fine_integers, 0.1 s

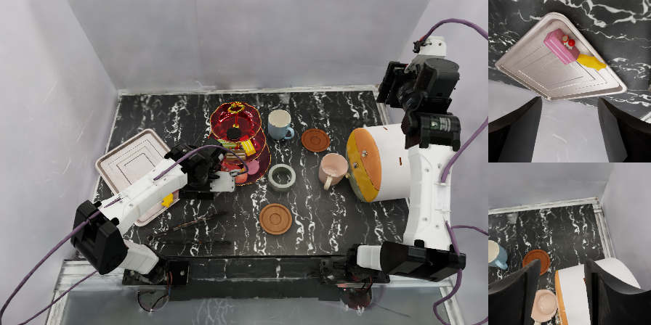R 379 -361 408, 94 -13 -32, -14 -99 0, 48. L 242 204 152, 30 14 -94, -96 2 -30, 59. Camera -161 9 965, 50 2 -86, -1 -100 -3
37883,-36077,40806,24806,-1753,17836,4838,24174,20405,15207,-19977,19941,-1583,5937

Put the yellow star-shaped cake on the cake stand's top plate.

37887,-36060,40806,24837,-1738,17822,4820,23483,23088,13024,-25348,15970,-2443,5316
